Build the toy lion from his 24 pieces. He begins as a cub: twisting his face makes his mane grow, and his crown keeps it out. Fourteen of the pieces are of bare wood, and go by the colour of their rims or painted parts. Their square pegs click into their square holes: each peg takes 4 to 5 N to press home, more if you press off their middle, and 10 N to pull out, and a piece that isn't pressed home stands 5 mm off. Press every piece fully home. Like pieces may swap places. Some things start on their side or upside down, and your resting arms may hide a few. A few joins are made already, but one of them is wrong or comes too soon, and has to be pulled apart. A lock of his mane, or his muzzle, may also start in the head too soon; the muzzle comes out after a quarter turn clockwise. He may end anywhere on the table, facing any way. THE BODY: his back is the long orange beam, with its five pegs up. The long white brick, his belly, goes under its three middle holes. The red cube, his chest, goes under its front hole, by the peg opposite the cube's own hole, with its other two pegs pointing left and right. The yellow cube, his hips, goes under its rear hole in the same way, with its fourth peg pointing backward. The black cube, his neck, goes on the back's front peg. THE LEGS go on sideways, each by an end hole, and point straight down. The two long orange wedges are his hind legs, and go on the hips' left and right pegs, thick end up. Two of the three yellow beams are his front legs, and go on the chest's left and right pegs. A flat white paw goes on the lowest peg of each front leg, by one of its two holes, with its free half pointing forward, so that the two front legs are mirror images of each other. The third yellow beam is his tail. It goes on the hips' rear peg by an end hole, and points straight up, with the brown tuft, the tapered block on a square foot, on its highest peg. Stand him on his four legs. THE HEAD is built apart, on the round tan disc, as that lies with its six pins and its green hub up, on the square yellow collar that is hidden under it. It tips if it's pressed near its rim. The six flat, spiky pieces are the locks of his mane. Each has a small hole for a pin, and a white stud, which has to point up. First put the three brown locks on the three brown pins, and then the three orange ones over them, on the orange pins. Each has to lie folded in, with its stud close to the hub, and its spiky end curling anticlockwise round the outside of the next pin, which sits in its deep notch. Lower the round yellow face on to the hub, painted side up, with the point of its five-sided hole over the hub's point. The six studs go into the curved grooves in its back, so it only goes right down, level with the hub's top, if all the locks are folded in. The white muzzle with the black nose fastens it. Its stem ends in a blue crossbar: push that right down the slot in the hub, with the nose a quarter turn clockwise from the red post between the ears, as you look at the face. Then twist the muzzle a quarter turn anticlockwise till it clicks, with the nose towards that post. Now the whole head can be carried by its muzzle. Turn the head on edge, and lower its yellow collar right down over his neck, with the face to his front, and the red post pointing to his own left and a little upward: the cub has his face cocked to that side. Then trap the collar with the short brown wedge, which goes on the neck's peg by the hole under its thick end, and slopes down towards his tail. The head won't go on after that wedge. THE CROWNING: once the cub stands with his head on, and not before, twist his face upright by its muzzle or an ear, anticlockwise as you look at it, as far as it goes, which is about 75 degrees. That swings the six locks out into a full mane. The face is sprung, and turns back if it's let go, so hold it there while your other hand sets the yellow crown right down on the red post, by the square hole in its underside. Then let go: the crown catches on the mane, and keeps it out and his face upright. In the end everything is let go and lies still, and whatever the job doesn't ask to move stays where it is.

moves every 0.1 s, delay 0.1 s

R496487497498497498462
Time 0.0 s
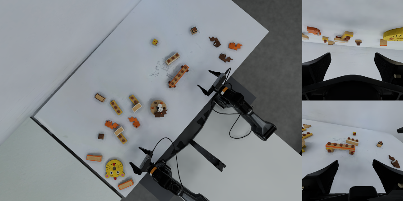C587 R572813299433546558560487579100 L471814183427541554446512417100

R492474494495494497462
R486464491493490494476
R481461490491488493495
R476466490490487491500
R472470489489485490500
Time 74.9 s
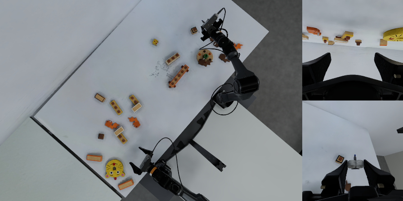C587 R575806379476565572568458560045 L471814183427541554446512417100

R534520511500518501490
R537522512501518501490
R531519509501515500490
R529518510503514502490
R528517511505514504490
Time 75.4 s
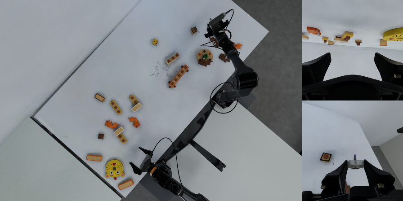C587 R587812384492565576581460543045 L471814183427541554446512417100

R524517513507513508490
R518516513509510511490
R507514511509506514490
R499514509508503517490
R490515504505499520490
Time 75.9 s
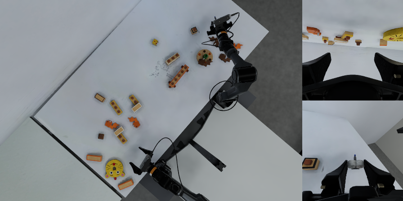C587 R594817390496557582590467527045 L471814183427541554446512417100

R484516501503496521490
R487512499502496516490
R487512496500496513490
R488511495499496511490
R489512494499496511490
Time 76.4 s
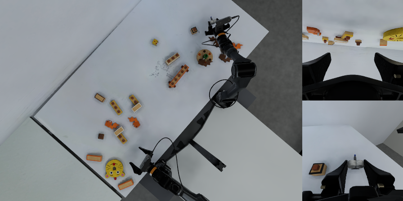C587 R589821390482552583595486529045 L471814183427541554446512417100

R490511494499496510490
R493511495499497508490
R494511496499498506490
R495512496499498505490
R496512495499498505490
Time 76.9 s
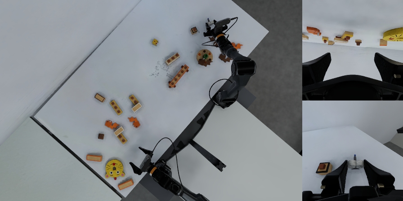C587 R586823389474551582595497532045 L471814183427541554446512417100

R496511495499498504490
R497508496499499503490
R498506497
R499505497
R499505497
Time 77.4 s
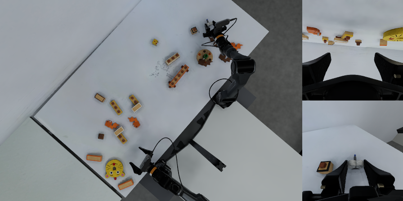C587 R585825389472551581594499533045 L471814183427541554446512417100

R499504497
R499504497
R499504497
R499504497
R499504497
R499504497
R499503498
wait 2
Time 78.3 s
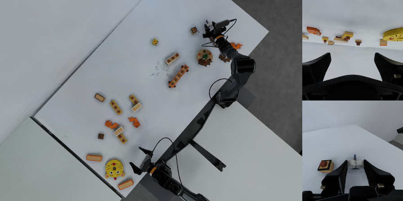C587 R585826388471551581594501533045 L471814183427541554446512417100

hold
R500504500
R500506500
R501505500
R501506500
R501507500
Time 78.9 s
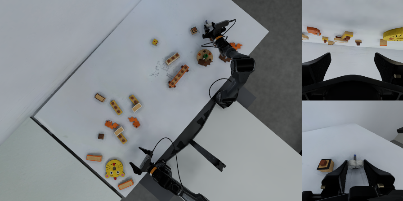C587 R584828388471551581594501534045 L471814183427541554446512417100

R501506501
R502504501
R502503501
R502502501
R502501501
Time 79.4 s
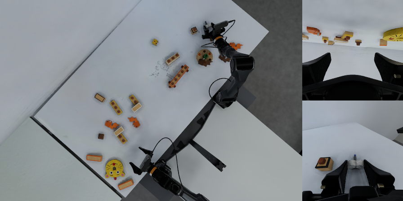C587 R584830388470551580594501534045 L471814183427541554446512417100

R502501501
R502501500
R502501500
R502501500
R502501500
R502501500
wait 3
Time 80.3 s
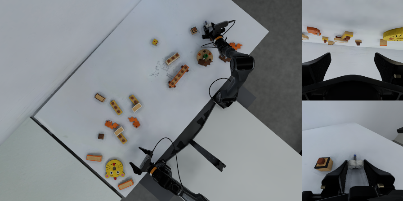C587 R584830388471551581594501534045 L471814183427541554446512417100

hold
R500501500500501500518
R500500500500501500518
R500500500500500500514
hold
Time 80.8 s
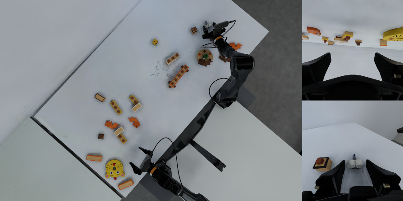C587 R585830388472551581595501533061 L471814183427541554446512417100

R498500500
hold
R498499500
R500485494
R502472488499500500500
R509460488497503500500
R515455491495506499500
R526464495492511497500
